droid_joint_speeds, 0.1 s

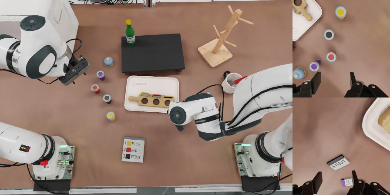R joints 65 9 4 -148 -39 132 -18, 205 -230 52, 35 -40 -85, 83 55 9, 61. L joints -18 -36 -13 -156 -9 120 113, 300 346 261, 1 1 -100, -70 71 0, 58. Camera -96 26 1037, 35 1 -94, -1 -100 -2

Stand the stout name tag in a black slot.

[0.12, -0.02, 0.07, -0.09, -0.42, -0.06, -0.15, 0.30, 0.00, 0.00, 0.00, 0.00, 0.00, 0.00, 0.00, 0.34]
